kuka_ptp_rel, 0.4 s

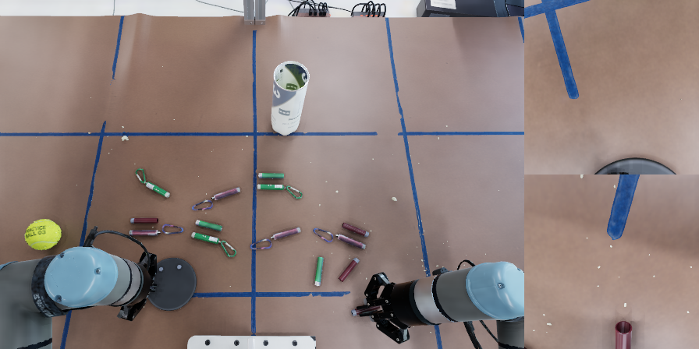R joints 10 -94 109 -37 105 163, 167 -244 18, -10 41 -91, -97 -24 -1, 12. L joints -13 -102 -114 -100 -98 -156, 221 218 21, 0 0 -100, 96 -28 0, 8. Camera 186 -20 795, 35 -1 -94, -2 -100 1

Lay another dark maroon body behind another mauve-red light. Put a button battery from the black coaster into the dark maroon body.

R: PTP_REL {A1 0.31, A2 -1.16, A3 2.97, A4 -1.83, A5 0.29, A6 -0.12}
R: GRIP(0.0)
L: PTP_REL {A1 -0.33, A2 0.18, A3 -2.64, A4 2.51, A5 -0.24, A6 0.24}
L: GRIP(0.0)
